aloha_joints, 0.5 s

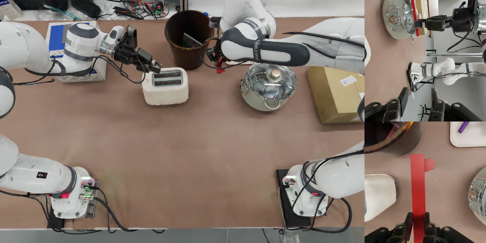R joints 23 9 15 -110 -1 124 37, 474 -143 260, 1 6 -100, 4 -100 -6, 20. L joints -10 11 -11 -124 -78 100 45, 412 116 320, -34 -91 -22, -9 -20 97, 35. Camera -94 17 1061, 35 0 -94, -1 -100 -1
[-0.169, 0.185, -0.189, -2.158, -1.359, 1.740, 0.790, 0.42, 0.403, 0.160, 0.262, -1.927, -0.012, 2.158, 0.654, 0.23]

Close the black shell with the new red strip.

[-0.200, 0.230, -0.215, -2.123, -1.419, 1.793, 0.778, 0.42, 0.513, 0.160, 0.379, -1.881, -0.034, 2.215, 0.515, 0.00]
